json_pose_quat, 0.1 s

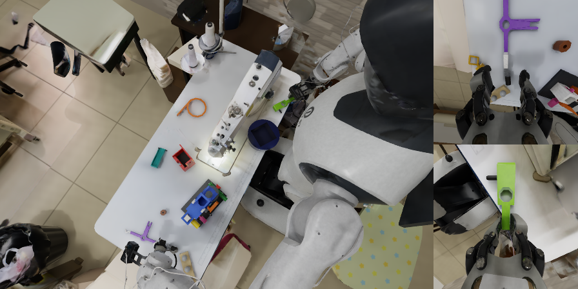R 139 -312 26, 27 44 -86, 85 -52 0, 17. L 342 615 73, 24 6 -97, 18 -98 -2, 55. Camera 237 308 1017, 12 -21 -97, -87 -50 0
{"right": {"position": [0.139, -0.312, 0.026], "rotation": [0.132, -0.840, -0.471, -0.233], "gripper": 0.017}, "left": {"position": [0.342, 0.615, 0.073], "rotation": [0.020, -0.988, -0.090, -0.121], "gripper": 0.055}}

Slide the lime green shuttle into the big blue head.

{"right": {"position": [0.141, -0.300, 0.058], "rotation": [0.146, -0.830, -0.488, -0.228], "gripper": 0.000}, "left": {"rotation": [0.020, -0.988, -0.089, -0.121], "gripper": 0.056}}
